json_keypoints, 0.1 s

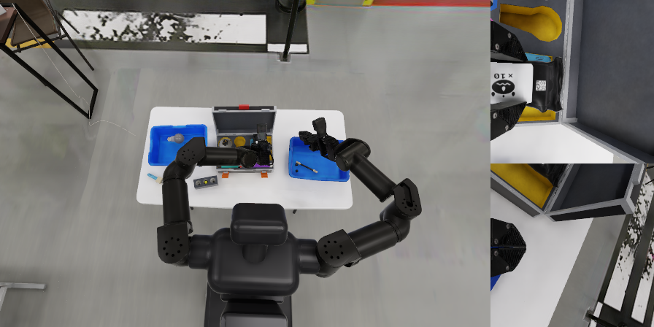R 569 -233 201, 61 37 -71, 52 -86 0, 0. L 530 -30 133, 53 3 -85, 10 -100 2, 49. Camera 26 19 1330, 31 2 -95, 5 -100 0
{"right": {"points": [496.5, -277.6, 285.2, 564.0, -224.9, 200.5, 574.4, -242.0, 200.5]}, "left": {"points": [467.2, -33.9, 234.8, 533.7, -63.9, 133.6, 527.1, 4.4, 132.3]}}

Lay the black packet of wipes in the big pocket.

{"right": {"points": [496.6, -277.8, 284.9, 564.0, -225.0, 200.3, 574.4, -242.1, 200.3]}, "left": {"points": [473.6, -43.9, 225.9, 538.6, -68.2, 124.4, 534.8, -14.7, 123.3]}}
